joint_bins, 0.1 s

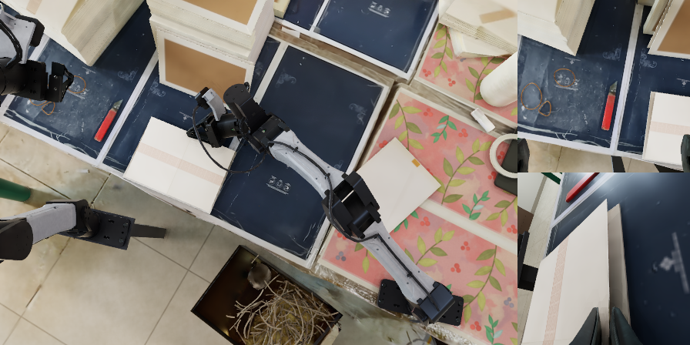R joints 56 167 143 -11 -44 24, 283 219 27, -25 88 -41, 71 -13 -69, 9. L joints 14 76 98 -85 6 12, 269 462 312, 46 0 -89, -1 -100 0, 98. Camera 50 -6 1062, 16 4 -99, 22 -97 0

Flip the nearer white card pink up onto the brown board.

128 127 126 131 127 129 50 128 128 128 128 128 128 255
